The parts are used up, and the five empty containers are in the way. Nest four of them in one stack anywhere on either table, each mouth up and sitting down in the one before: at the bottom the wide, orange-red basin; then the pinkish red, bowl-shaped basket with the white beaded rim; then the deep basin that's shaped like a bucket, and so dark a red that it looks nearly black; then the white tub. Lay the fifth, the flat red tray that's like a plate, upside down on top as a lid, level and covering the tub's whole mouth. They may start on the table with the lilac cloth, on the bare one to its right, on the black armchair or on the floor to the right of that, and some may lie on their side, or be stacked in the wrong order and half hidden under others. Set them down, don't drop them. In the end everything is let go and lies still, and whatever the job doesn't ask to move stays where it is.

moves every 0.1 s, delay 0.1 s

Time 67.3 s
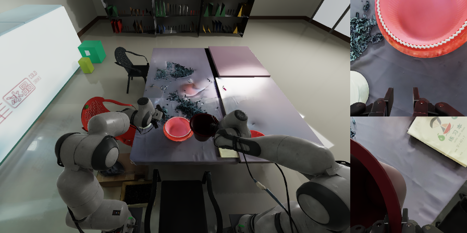C549 R565718396482594527554533422017e610609276 L458734428510597522554513417031e421619311

R426515588498459500490 L437498551486435485500
R424522594498459500490 L439498553486435486500
R422521596498459501490 L439498554486435487500
R429518587498463502490 L438498556486435488500
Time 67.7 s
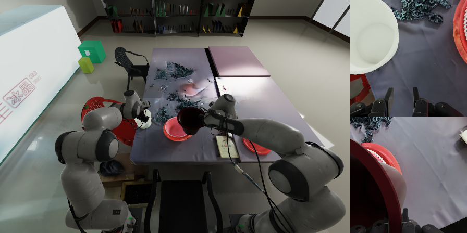C549 R548716416476595518580530448017e601616295 L433734438508599515595497469031e417623319

R436514578499468504490 L438498558487435488500
R452508559500478505490 L447499555489443490500
R467507539500487505490 L457500551491451491500
R478507522499492505490 L480500540494469493500
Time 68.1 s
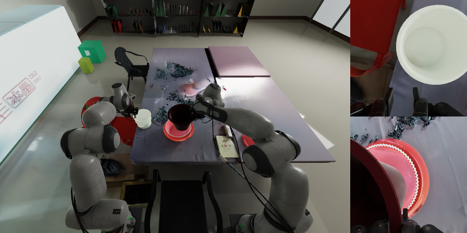C549 R534718435473596510592528472017e593631316 L407733450507600507591491540031e413632330

R484507512499495505490 L499499530497484494500
R486507507499496505490 L512498523499493495500
R487507505499496505490 L516496518500498495500
R489508504499497504490 L516495515501499495500
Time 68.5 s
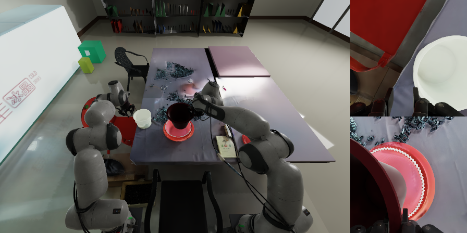C549 R532718437472596509592529475017e592635319 L403735454507600505585492553031e411638335

R492507503499498503490 L515495513501500495500
R495504502 L512495512501500496500
R498500501 L508494511502501498500
R500498500 L504494508
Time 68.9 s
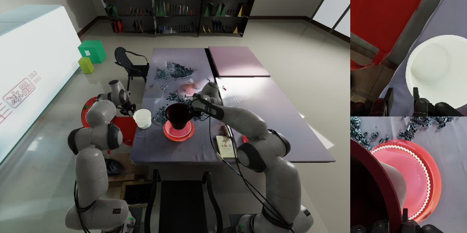C549 R530721438469595508592532476017e592637321 L406735456510599504584489554031e411640336

R500497499 L501495505
R501498498 L499497501
R501499498 L499498499
R501500497 L499500498
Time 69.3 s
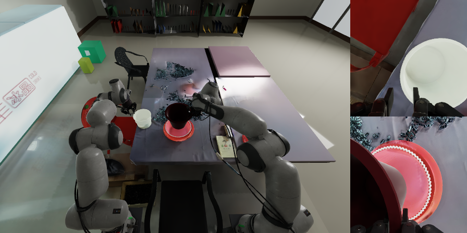C549 R529720438468595508592532477017e592637322 L407733458511599506584488553031e411641337

R501500497 L499500498
R501500498 L499500498
R501500498 L499500498
R501500498 L499500498
R501500498 L499500498
R501500498 L499500498
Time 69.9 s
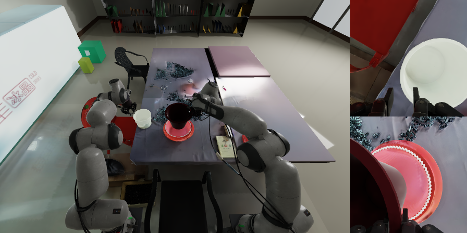C549 R529720438469595508592532477017e592637322 L407733458511599506584488553031e411641337

R501500498 L499500498
R501500498 L499500498
R501515497 L499512498500499499509
R502529496 L499523499499499499509
R501535497 L500527500500499499507
R500542500 L501533504
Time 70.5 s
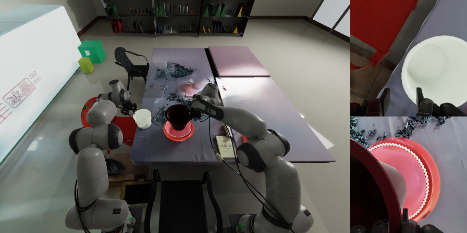C549 R530724437469595506592531476017e592638322 L407736457511599504584488553040e411641337

R498543504502499502490 L502534507
R497542506502499502490 L502533507
R497531508502499502490 L503523507
R497527509503499501490 L504519508
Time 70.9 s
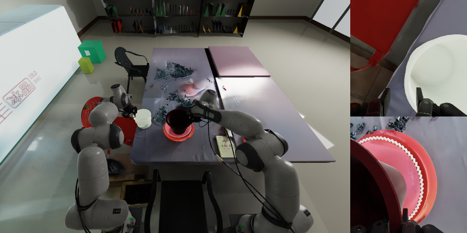C549 R531736435469595505592531476017e591639323 L407745457512599504584488553040e411644339

R497522510503500501490 L505515508
R497520510503500501490 L505515508
R497519509503500502490 L505514507
R497518509503499502490 L504513507
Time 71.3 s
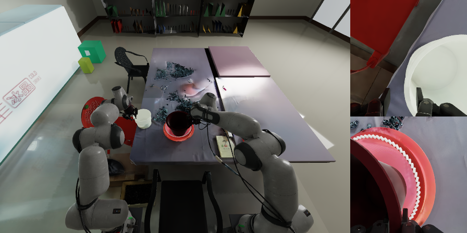C549 R531742435469595505592531475017e591641324 L407750457512599504584488553040e411646340

R497516509503499502490 L504512507
R497515509503499501490 L504511507
R497514509 L504510507
R497514509 L505510507
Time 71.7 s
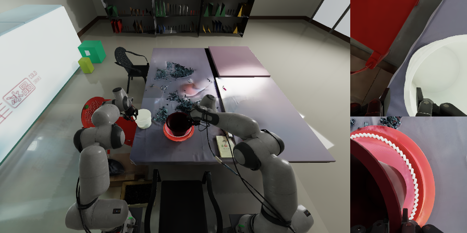C549 R531745435469595505592531476017e590642325 L407753457512599504584488553040e411647341

R497512509 L505508507
R497509509 L504506507
R497507509 L504504506
R497505509 L504503506
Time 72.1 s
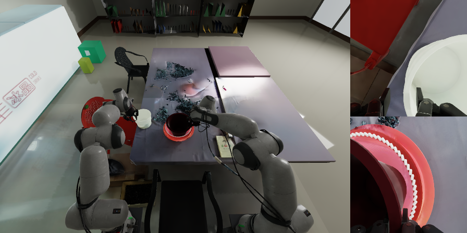C549 R531747435469595505592531476017e590643326 L408754457512599504584488553040e411648342

R497504508 L504503506
R498503506 L504503506
R499503504 L503503505
R499502503 L502502503
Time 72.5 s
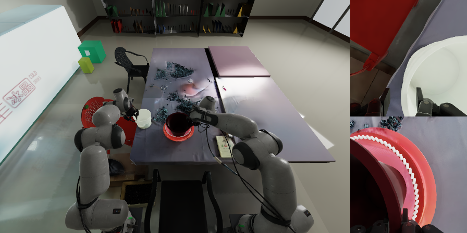C549 R530748436468595507592533477017e590644326 L408754458512599505584487553040e411648342

R499502503 L501501502
R499501502
hold
hold
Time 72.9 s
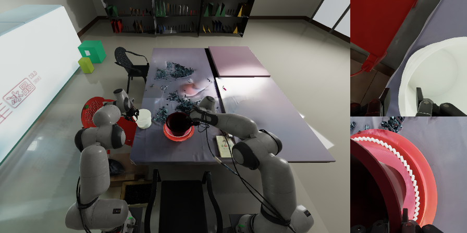C549 R530748437468594508592533477017e590644327 L409755459512599506584487553040e411648342

hold
hold
hold
R500500499499500500519 L499499500500500500460
R500501499499500500519 L499499500500500500460
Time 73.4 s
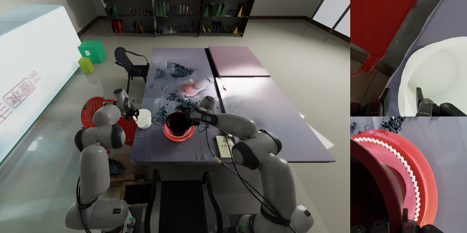C549 R530748437468594508592533477017e590645327 L409755459512599506584487553037e411648342

R500501499499500500518 L499500500500500500463
R500500498499500500510 L499499500500500500473
L499499500500500500483
R501498499 L499500500500500500488
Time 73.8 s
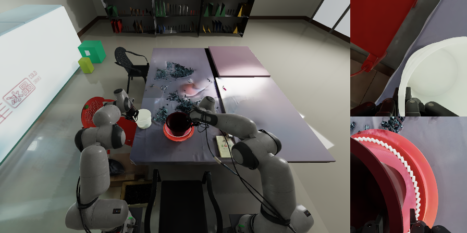C549 R530749437468594508592533477036e590645327 L409755459512599506584487553011e411648342

R501498499 L499500500500500500489
R501499498 L499500500500500500489
R501499498
hold
hold
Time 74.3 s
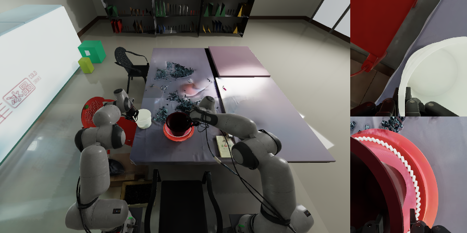C549 R530749437468594507592533477036e590645327 L409755459512599506584487553011e411648342

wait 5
R504490499 L500486500
R507480498 L500472500
R513467496501501499500 L505447499500503500490
R518456495 L511425497499505500490
R542462487500500492500 L518407493498509500490
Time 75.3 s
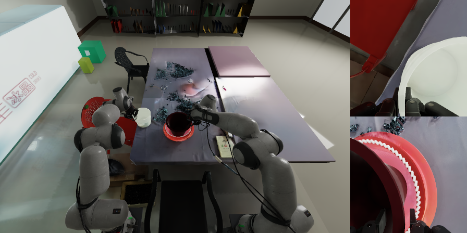C549 R531742438467594508591534477036e592642325 L409747460512599507584486552011e412645340

R566473480499499484500 L524398491498512501490
R586487474499498478500 L537403488499515502490
R595496471498498474500 L547411486499516503490
R596500468498497473500 L564437483498517504490
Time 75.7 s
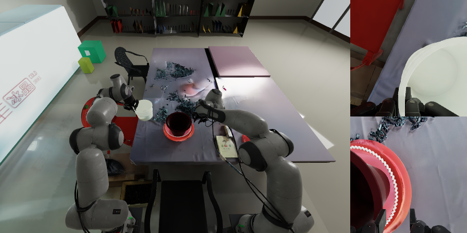C549 R548735436479598506595522479036e595636321 L417721459515599506589484542011e414639336

R595501468498497473500 L577459480498517504490
R592500468498496473500 L586481479498516504490
R591499468498496473500 L589493479498515504490
R590498469498496474500 L588497478498514504490
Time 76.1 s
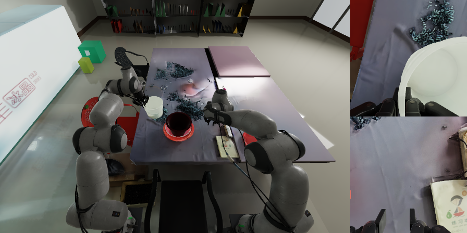C549 R576736429505600503598496482036e597630316 L442708455515599504595484526011e420635332

R590497469498496474500 L587498477498513505490
R590496469497496474500 L586498478499512505490
R589496470497496474500 L586498480499512505490
R587502471497496474500 L574497485499510504490
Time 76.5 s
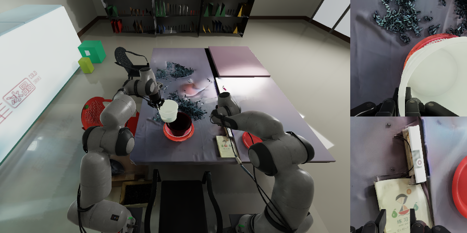C549 R604736423530595500594470486036e599627313 L471708447515599500598485510011e429636331

R585509472497495473500 L562497490499508504490
R576527474496495473500 L535497498500504504490
R568542477495495473500 L513497504500500504490
R550550485496495477500 L499497506500498504490
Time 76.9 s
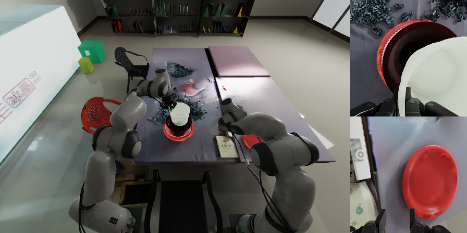C549 R634740413557582494581443491036e600627313 L492709442514599499599486499011e436639332

R537554493498494480500 L493496506500497503490
R521539501500495486500 L493495504500497503490
R509522505501495492500 L493495503500497503490
R502507508502496496500 L496496502500498503490
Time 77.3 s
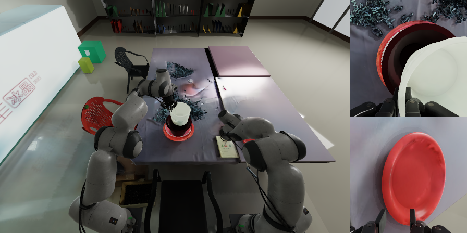C549 R643753409568572492572431494036e597632318 L491708443513599499599487500011e437640333

R500498510502496498500 L499498501
R500496510503496498500
R500498508502496498500 L502501500
R500500506502497499500
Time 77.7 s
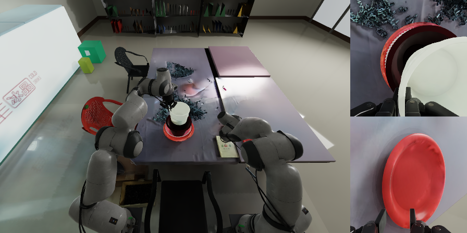C549 R643753411570571493571430495036e596633319 L490707444510599499599490501011e437641334

R499502503
R500503500
R501503498
R501503498
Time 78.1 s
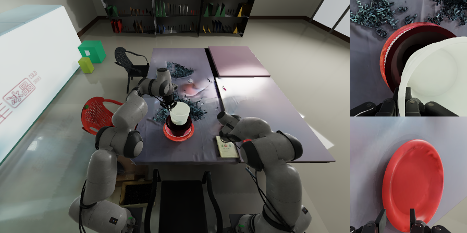C549 R643753412571571496571429495036e596633319 L490708444510599499599490501011e437641334

R501502498
hold
hold
hold
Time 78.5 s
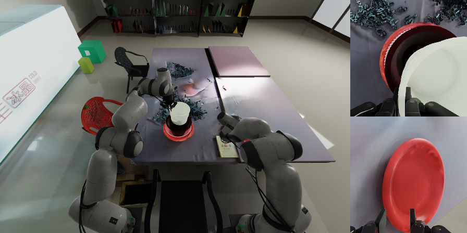C549 R643754412570571496571429495036e595634320 L490708444511599499599490501011e437641334

hold
R502507501 L499515499
R505516502 L498530499500501501490
R507523502 L498544499501502501490
R507521502 L498540501
R508523503 L499543501
R509523505 L499543501
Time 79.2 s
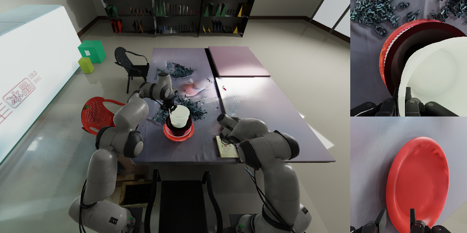C549 R644760411571571496571429496036e595636322 L490719443509600498600491501011e437642334

R510524506500499500500 L498545501
R509520507 L498538501
R511515507 L498535501
R511510508 L497530501
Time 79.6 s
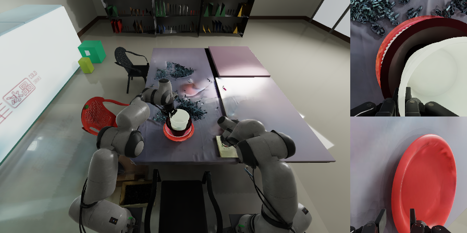C549 R646765411571571497571429497036e595639324 L491729443509600498600491501011e438643335

R512507508 L497526501
R511506508 L497523502
R510505507 L497520502
R508505506 L497517502
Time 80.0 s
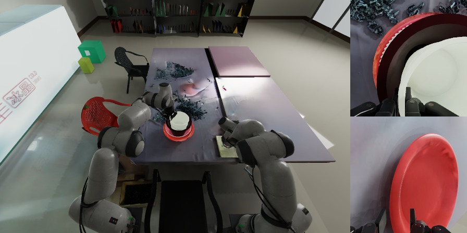C549 R649768411571571497571429496036e595640325 L491736443509600498600491501011e438644336

R507504506 L497516502
R506504506 L497515502
R506504506 L497515502
R507504506 L497515502
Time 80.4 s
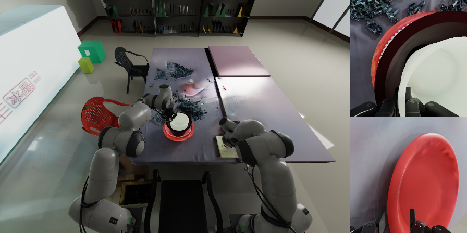C549 R650768411571571497571429496036e595641326 L491739443509600498600491501011e438645337

R506503507 L497512502
R505502507 L497509502
R504502507 L497506502
R503502506 L497505502
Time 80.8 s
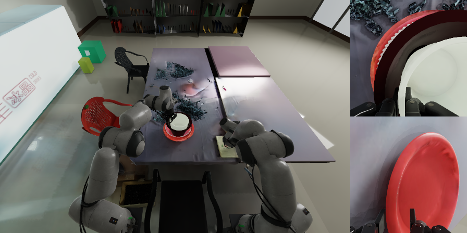C549 R651769412571571497571429496036e596641326 L491741443509600498600491501011e438646337

R503502506 L497504501
R502502505 L497502500
R501502504 L498500499
R499501502 L499498499
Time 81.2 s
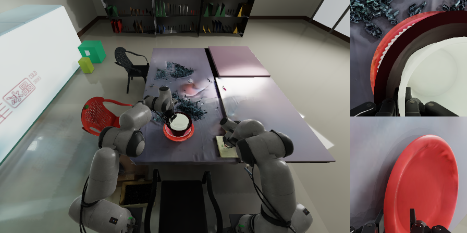C549 R653769413571570497570429496036e596642327 L490743444510600500600490499011e438646337

R498501500 L500497498
R498500499 L500497498
R499499499 L500497498
L500498498
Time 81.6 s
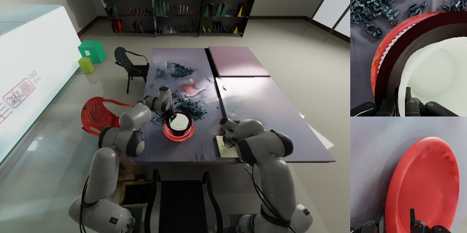C549 R652770413571571497571429496036e596642327 L490743444510600500600490499011e438646337

R500498499
R500499498
R500499498
R500499498
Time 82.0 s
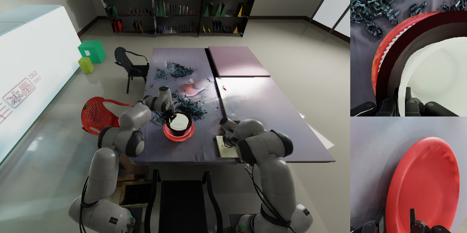C549 R652770413571571497571429496036e596642327 L490742444509600500600491499011e438645336

R500499498
R500499498499500500464 L501501500499500500514
R500499498500500500464 L501501500499500500507
R500499498500501500467 L501501500499500500507
R500498498500501500478
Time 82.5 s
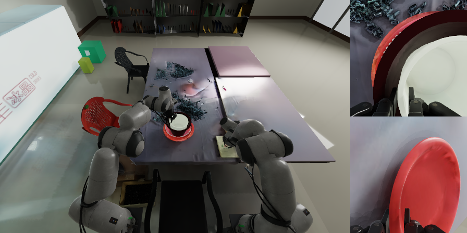C549 R652770413571571497571429497018e596642327 L490742444510600500600490499018e438645336

R500498498500501500486
R500499498500501500487
R500499499500501500487
hold
hold
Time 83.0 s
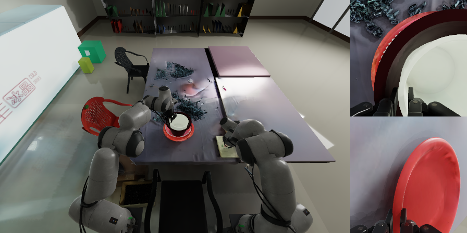C549 R652770413571571497570429497013e596642327 L490742443510600500600490499018e438645336

hold
L500501502
L501501502
L501501502
